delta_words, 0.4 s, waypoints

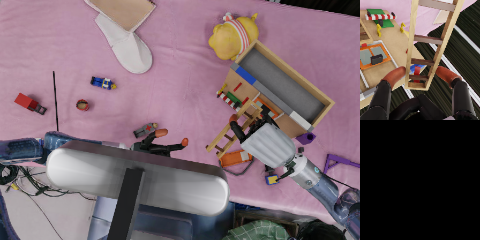R 153 781 144, -20 57 80, -79 -57 20, 47, tips 29 97 122, 23 136 141, 4 69 73, -14 77 67, -32 79 67. L -14 851 114, 67 -62 41, 73 64 -24, 59, tips -17 84 129, -3 135 152, 7 71 81, 25 77 72, 45 80 77. Camera 1111, 0 98 18, 100 0 0

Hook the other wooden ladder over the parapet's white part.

R right 61 up 15 near 28 tipaway 15 cw 12 tipright 16 close 47t500500500l500500500 L right 0 open 7t500500500i500500500r500500500
